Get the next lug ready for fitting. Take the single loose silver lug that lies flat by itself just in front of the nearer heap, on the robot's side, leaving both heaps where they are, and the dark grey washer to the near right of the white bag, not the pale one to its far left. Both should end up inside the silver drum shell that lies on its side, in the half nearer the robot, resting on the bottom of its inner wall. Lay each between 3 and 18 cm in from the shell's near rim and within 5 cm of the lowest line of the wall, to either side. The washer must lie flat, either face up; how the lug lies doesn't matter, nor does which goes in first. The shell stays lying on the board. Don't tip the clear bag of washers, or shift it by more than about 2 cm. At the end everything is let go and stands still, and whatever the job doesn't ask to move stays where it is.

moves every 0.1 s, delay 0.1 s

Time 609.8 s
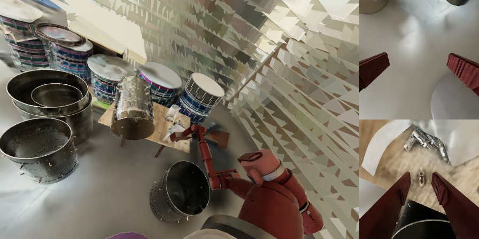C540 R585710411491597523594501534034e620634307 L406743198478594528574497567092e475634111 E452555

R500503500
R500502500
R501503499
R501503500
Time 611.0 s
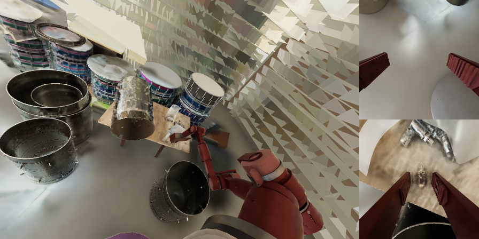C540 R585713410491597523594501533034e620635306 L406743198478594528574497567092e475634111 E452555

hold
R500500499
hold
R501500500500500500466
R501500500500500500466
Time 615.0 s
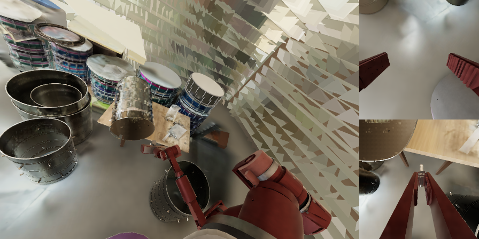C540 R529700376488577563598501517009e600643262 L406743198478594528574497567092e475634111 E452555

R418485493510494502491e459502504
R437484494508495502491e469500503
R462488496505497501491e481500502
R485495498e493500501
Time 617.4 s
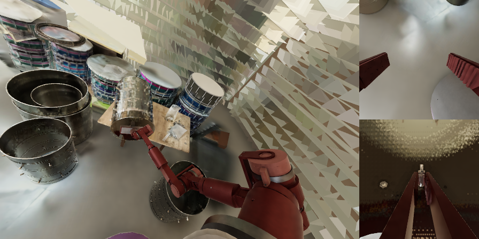C540 R489707414481568571597500525009e568640298 L406743198478594528574497567092e475634111 E452555

R499503500500501500514
R500500500500501500510
R499499500500500500506
R500498500
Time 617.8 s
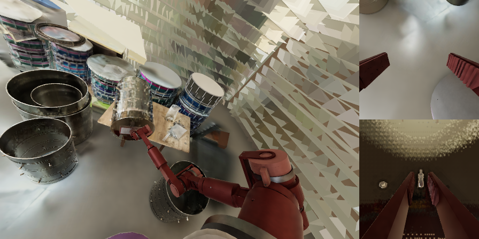C540 R488708414482567572597501524020e568640298 L406743198478594528574497567092e475634111 E452555

R501495495500500500505
R503492490
R507486479500500500505e507506475
R511480469e511508466
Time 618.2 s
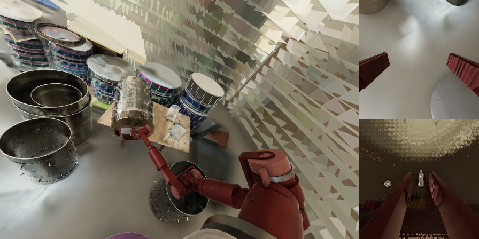C540 R489705412481567572597501525026e569641294 L406743198478594528574497567092e475634111 E452555

R515479463499500500505
R518478463
R523478465500500500506
R526478467500500500505
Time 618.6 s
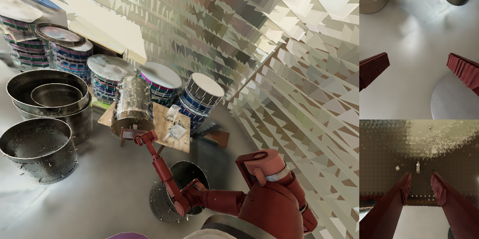C540 R496695398481567572597501525033e577644281 L406743198478594528574497567092e475634111 E452555

R530478472500500499505
R533477475
R536477480
R538478485
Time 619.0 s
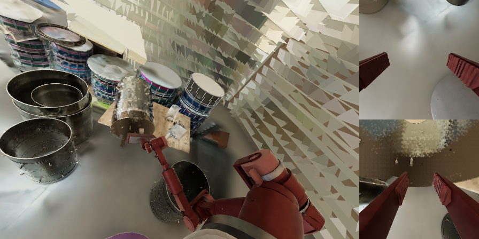C540 R508685386481567572597500525040e588645270 L406743198478594528574497567092e475634111 E452555

R540477491496501499500
R541477495493501499500
R541476500493500499500
R541477503493500498500
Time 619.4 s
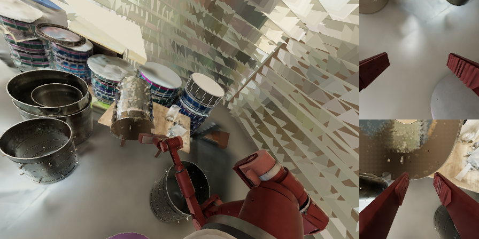C540 R525675383482572567597501525040e599645269 L406743198478594528574497567092e475634111 E452555

R538477506493500498500
R536477507493500498500
R529481507493501498500
R522486507493501498500
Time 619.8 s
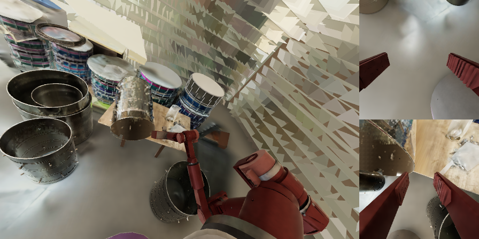C540 R541666385485580559597500525040e605644276 L406743198478594528574497567092e475634111 E452555

R511493504496500499500
R503497502
hold
hold
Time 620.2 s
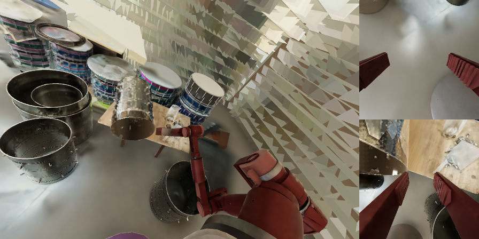C540 R545663387486582555597500524040e605644281 L406743198478594528574497567092e475634111 E452555

hold
R503503502e501500501
R510510509498501498500e502499506
R520520518495502496500e502498514
R530528526493503495500e503497520
R539534531492505495500e505496525
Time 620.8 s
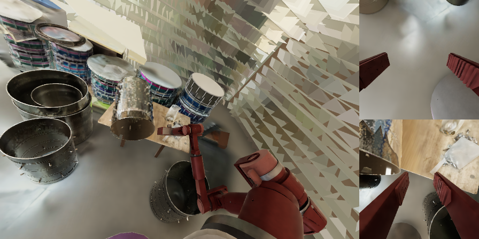C540 R550669391490585551597497523040e605643285 L406743198478594528574497567092e475634111 E452555

R547538534491506494500e507494528
R553540534489506494500e507492532
R558539533488506495500e507490534
R561536530487507497500e508488535
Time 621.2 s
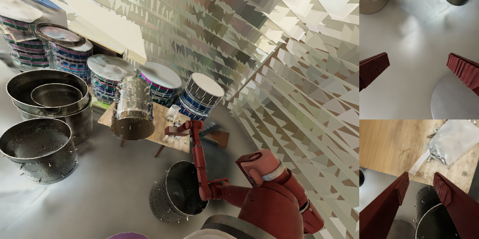C540 R571686405502593538598492516040e608640297 L406743198478594528574497567092e475634111 E452555

R561534525487508499500e509487535
R558530519488508500500e509485533
R553526513488508501500e509485531
R546522508488508503500e509484530
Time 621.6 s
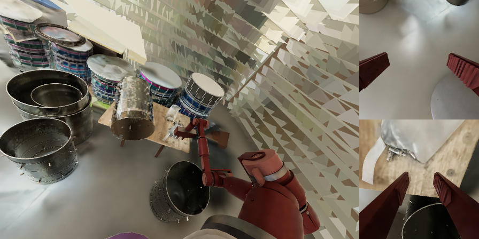C540 R596701414507598518599492507040e611635311 L406743198478594528574497567092e475634111 E452555

R539518504490507504500e508485526
R531514502492505504500e507486521
R523511500493504504500e506488518
R516507499495504503500e505490513
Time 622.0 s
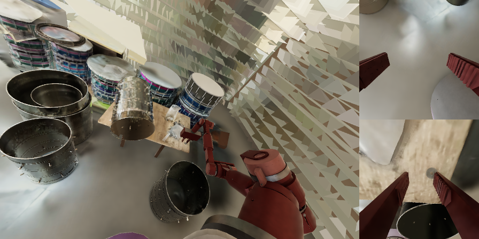C540 R611709415502600503600498499040e614629321 L406743198478594528574497567092e475634111 E452555

R508504499497502502500e503494507
R503501500e501498503
hold
hold
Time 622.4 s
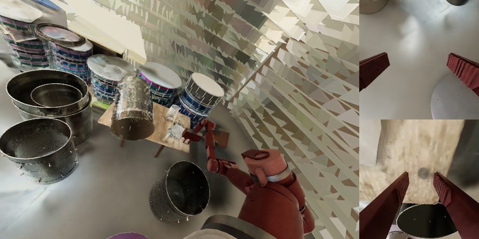C540 R614710415500600500600500497040e616627324 L406743198478594528574497567092e475634111 E452555

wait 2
R500501500
R500502500
R501502501
R501502501
R501502500
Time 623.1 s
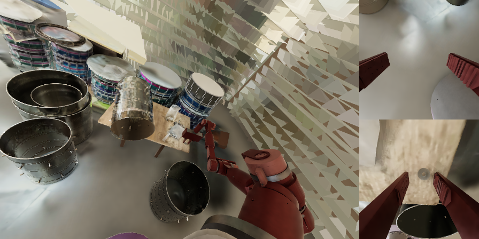C540 R614711415500600499600500497040e616627325 L406743198478594528574497567092e475634111 E452555

R501503500
R501503501
R501502501
R501502501
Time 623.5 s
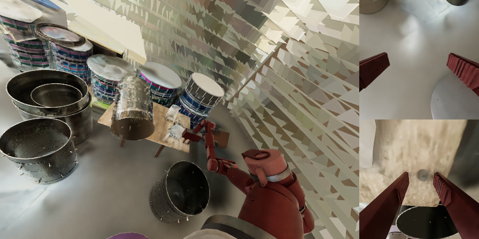C540 R615712415500600499600500497040e616627325 L406743198478594528574497567092e475634111 E452555

R501502500
R501502500
R501502501
R500502501
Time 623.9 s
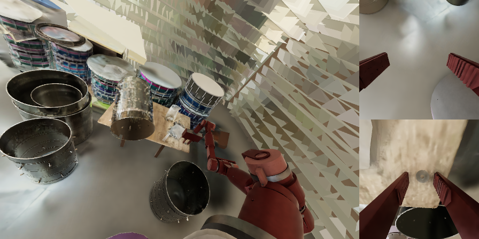C540 R615712415500600499600500497040e616627325 L406743198478594528574497567092e475634111 E452555

R500503500
R500503500
R500502500
R500502500
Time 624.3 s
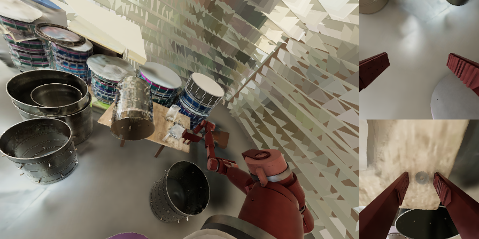C540 R615713416500600500600500496040e615626325 L406743198478594528574497567092e475634111 E452555

R500503500
R500503500
R500502500
R500500500
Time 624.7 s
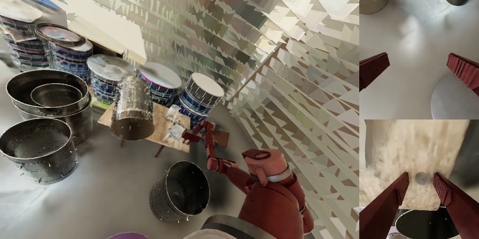C540 R615714416499600499600501496040e615626326 L406743198478594528574497567092e475634111 E452555

hold
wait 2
R500500500500500500479
R500500500500500500479
R500500499500500500492
